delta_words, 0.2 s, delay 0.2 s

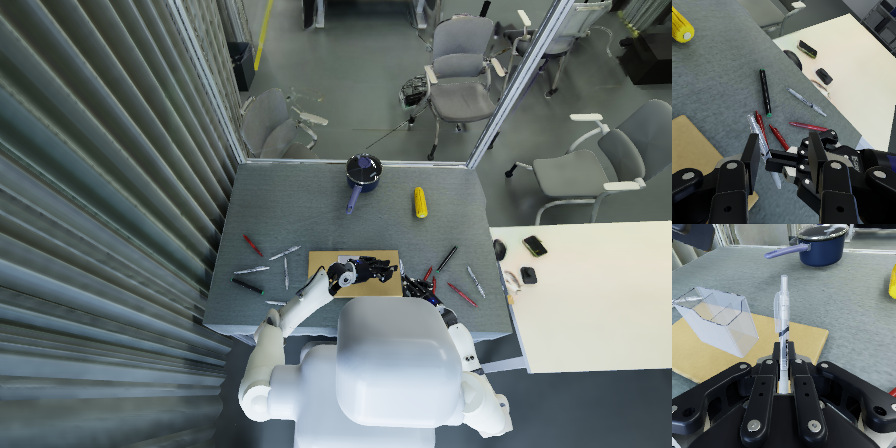R 237 1130 366, -45 39 80, 89 13 44, 10. L 169 1021 379, 84 46 30, 52 -50 -69, 37. Camera 1259, -1 88 47, 100 2 0

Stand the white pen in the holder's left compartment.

R left 22 up 22 near 23 tipaway 9 ccw 10 tipleft 1 close 10 L right 0 tipaway 0 open 1
